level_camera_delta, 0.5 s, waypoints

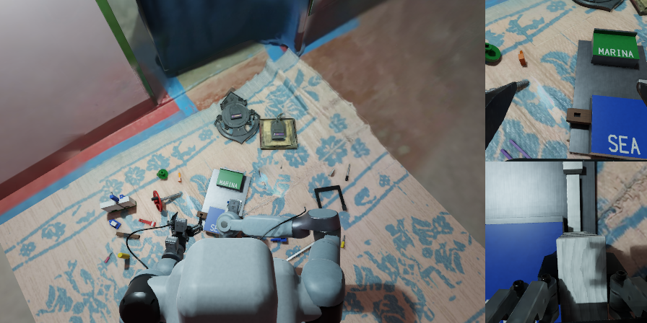R -42 1482 264, 5 97 25, 98 0 -21, 25. L -229 1318 252, 13 57 81, 99 -3 -13, 101. Camera 1555, 0 94 35, 100 0 0

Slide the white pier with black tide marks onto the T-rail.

R500500503500500500496
